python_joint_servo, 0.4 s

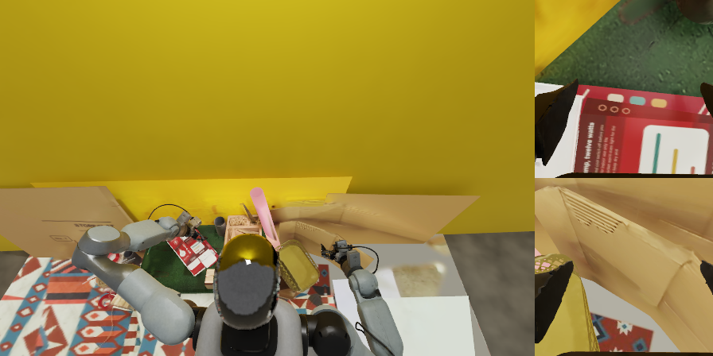R joints -100 44 55 128 47 -35 -5, 421 -324 174, 79 23 -57, 28 -96 0, 92. L joints -51 -30 127 -91 -87 13 13, 490 355 37, 34 -27 -90, -61 -79 0, 89. Camera -101 -47 1322, 62 4 -79, 6 -100 0
right.servo_j([-1.754, 0.764, 0.963, 2.227, 0.818, -0.610, -0.095])
right.gripper.move(0.092)
left.servo_j([-0.899, -0.524, 2.209, -1.583, -1.520, 0.218, 0.220])
left.gripper.move(0.089)

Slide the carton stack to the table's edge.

left.servo_j([-0.867, -0.543, 2.197, -1.559, -1.532, 0.202, 0.222])
left.gripper.move(0.090)
